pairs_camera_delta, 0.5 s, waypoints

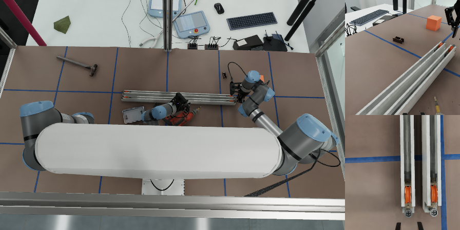R 459 -111 1678, -2 36 93, 3 -93 36, 23. L 102 -83 1623, 60 -23 76, 62 73 -27, 21. Camera 1598, 2 -36 -93

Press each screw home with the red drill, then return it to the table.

R: position x=+2 y=-1 z=-6 rotation rx=-0.1 ry=+0.1 rz=+0.1 | L: grip=-1
